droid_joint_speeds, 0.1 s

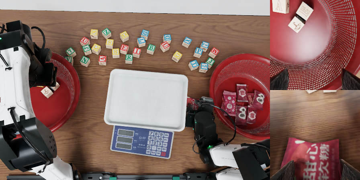R joints 20 87 4 46 19 18, 286 -210 28, 83 -6 -56, -11 -99 -6, 52. L joints 16 104 98 -85 0 16, 320 343 185, -1 0 -100, 0 -100 0, 62. Camera 27 70 913, 35 -4 -94, -1 -100 4

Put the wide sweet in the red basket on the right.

[-0.03, 0.34, -0.02, 0.56, 0.03, -0.09, 0.48, 0.00, 0.00, 0.00, 0.00, 0.00, 0.00, 0.38]
